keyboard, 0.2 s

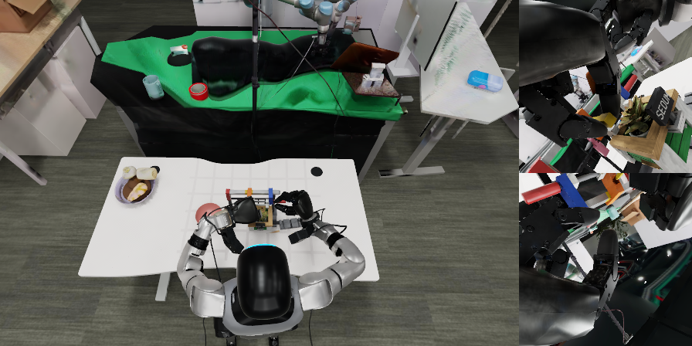R 54 876 476, -90 32 29, -20 -91 37, 16, tips -8 76 126, 1 101 124, -44 50 62. L -47 935 465, -1 85 52, -100 -1 -1, 10, tips -14 -79 123, -12 -99 123, -52 -47 58. Camera 1138, -1 82 57, 100 1 0

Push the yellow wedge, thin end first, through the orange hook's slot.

R> z7 L> w6 x10
